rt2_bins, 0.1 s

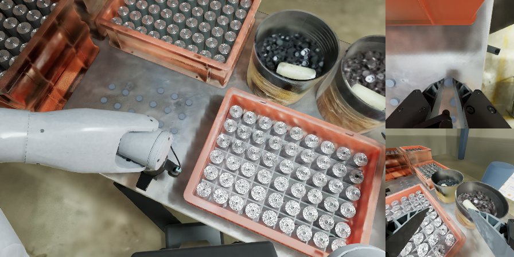R 251 -413 278, 78 28 -56, 35 -94 1, 78. L 260 97 16, 0 0 -100, -88 47 0, 17. Camera 102 7 793, 33 -2 -95, -8 -100 0

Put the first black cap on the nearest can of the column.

0 128 128 128 128 128 128 0 127 127 141 129 128 128 223
